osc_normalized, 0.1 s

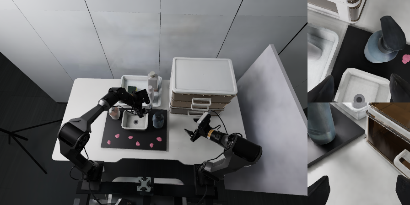R 256 -237 98, 54 63 -56, 76 -65 0, 81. L 321 30 192, 11 -51 -85, -95 -32 6, 67. Camera -86 -45 1047, 46 3 -89, 4 -100 -1

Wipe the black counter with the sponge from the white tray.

[0.000, 0.000, 0.000, 0.000, 0.000, 0.000, -0.64, 0.071, 0.043, -0.041, 0.028, 0.025, 0.111, -0.42]
